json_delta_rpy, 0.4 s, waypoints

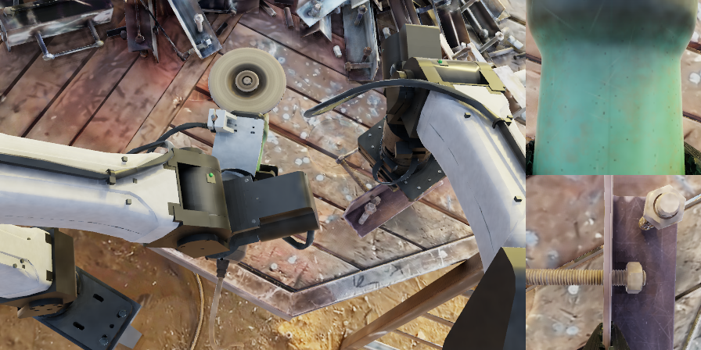R 351 -86 84, 18 -19 -97, -43 -90 10, 3. L 240 103 85, 63 19 -75, 38 -92 7, 60. Camera 0 0 701, 38 11 -92, 49 -87 10

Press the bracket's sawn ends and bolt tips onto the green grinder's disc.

{"right": {"position": {"x": -0.4, "y": -4.3, "z": -32.6}, "rotation": {"roll": -10.2, "pitch": -0.8, "yaw": 6.0}, "grip": 0.00}, "left": {"position": {"x": -5.2, "y": 21.3, "z": -51.8}, "rotation": {"roll": 3.3, "pitch": 6.3, "yaw": 1.8}, "grip": 0.21}}
